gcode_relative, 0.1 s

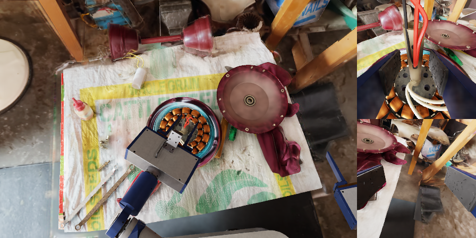R 389 -402 113, 93 -1 -37, 11 -95 30, 86. L 504 10 98, 74 -53 -42, -59 -81 0, 40. Camera 302 83 734, 32 -8 -94, -9 -99 5

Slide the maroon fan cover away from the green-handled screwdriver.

T1 G91 G1 X1.5 Y11.4 Z-4.5 A0.6 B3.9 C1.6 S86.0
T2 G91 G1 X-9.7 Y8.3 Z7.6 A0.0 B0.0 C0.0 S39.5
